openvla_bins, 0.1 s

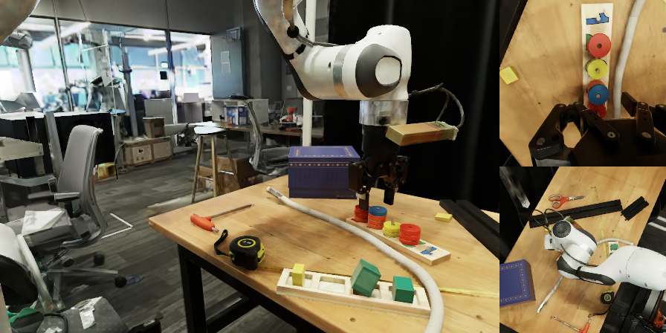R 267 79 687, 3 97 23, -91 12 -40, 62. Camera 316, -4 -97 -24

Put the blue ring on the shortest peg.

128 128 128 128 128 128 176
